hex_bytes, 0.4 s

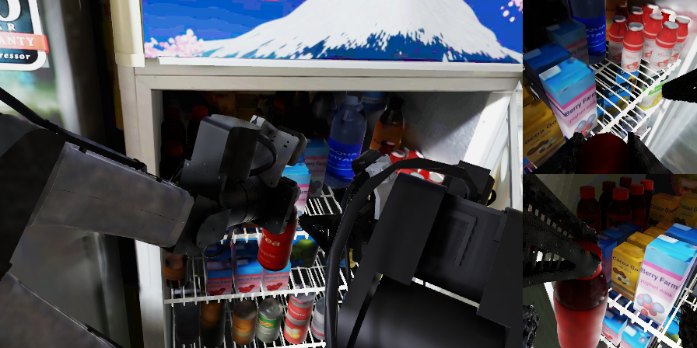R 124 397 520, -74 22 63, 64 -1 76, 87. L 69 385 541, 56 38 74, 80 -1 -60, 29. Camera 529, 5 55 83, 100 -8 0

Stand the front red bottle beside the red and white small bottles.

7F48098037FF7F481214F8077FF806800800800C2A
